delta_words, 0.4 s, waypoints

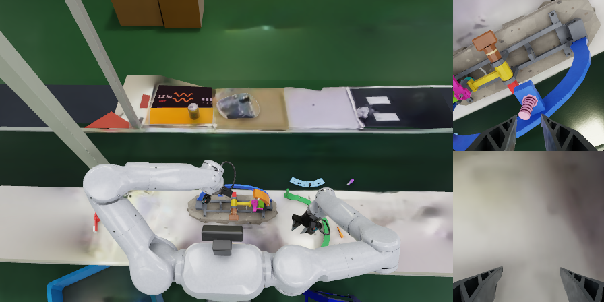R 305 1279 352, -37 90 -23, -92 -32 21, 44. L -54 1025 457, 10 97 24, -88 -2 47, 19. Camera 1317, -2 85 53, 100 2 0

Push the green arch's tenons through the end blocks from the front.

R right 142 up 34 away 40 tipaway 1 ccw 13 tipright 22 open 1 L close 1
